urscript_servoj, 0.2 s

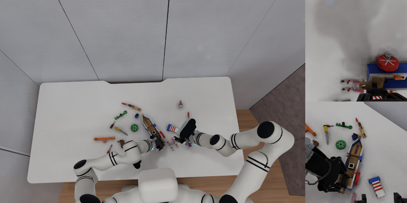R joints 81 55 -13 120 12 -22 -84, 321 -124 169, 34 35 -87, 77 -64 5, 54. L joints -37 -112 -46 -96 -31 64 -11, 302 -29 76, 27 -43 -86, 85 53 0, 24. Camera 68 22 1350, 34 -1 -94, -3 -100 0
servoj([1.4115, 0.9658, -0.2287, 2.1015, 0.2069, -0.3885, -1.4740]) # right
rq_move(33) # right
servoj([-0.6428, -1.9541, -0.8114, -1.6699, -0.5345, 1.1229, -0.2005]) # left
rq_move(157) # left

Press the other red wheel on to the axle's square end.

rq_move(30) # right
servoj([-0.6481, -1.9448, -0.8186, -1.6590, -0.5536, 1.1171, -0.1898]) # left
rq_move(228) # left
